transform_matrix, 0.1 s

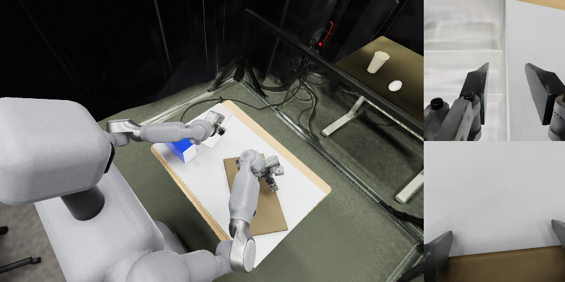R 658 -148 8, 46 -28 -84, -51 -86 0, 88. L 632 230 93, 67 23 -71, 28 -96 -4, 33. Camera 100 -319 1100, 36 43 -83, 77 -64 0
right matrix: 0.721 -0.514 0.464 0.658 -0.434 -0.858 -0.275 -0.148 0.540 -0.003 -0.842 0.008; gripper: 0.088
left matrix: 0.687 0.282 0.670 0.632 0.172 -0.959 0.227 0.230 0.706 -0.041 -0.707 0.093; gripper: 0.033

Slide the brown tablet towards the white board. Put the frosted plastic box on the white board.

right matrix: 0.739 -0.470 0.482 0.640 -0.394 -0.883 -0.255 -0.130 0.546 -0.001 -0.838 0.008
left matrix: 0.687 0.283 0.669 0.640 0.172 -0.958 0.229 0.235 0.706 -0.043 -0.707 0.078; gripper: 0.022
